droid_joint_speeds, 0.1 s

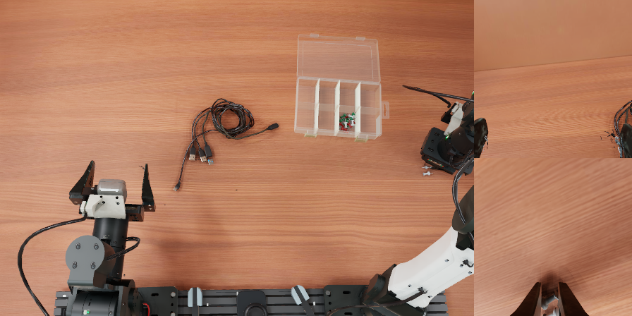R joints -29 112 69 -48 0 -1, 294 -413 13, -1 1 -100, -48 -88 0, 13. L joints -3 0 0 -5 0 7, 244 240 173, 100 -3 -9, -4 -99 -13, 93. Camera 43 19 881, 30 1 -96, -1 -100 -1

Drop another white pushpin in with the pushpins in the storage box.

[0.00, 0.00, 0.16, -0.12, 0.01, 0.00, 0.96, 0.00, 0.00, 0.00, 0.00, 0.00, 0.00, 0.00]
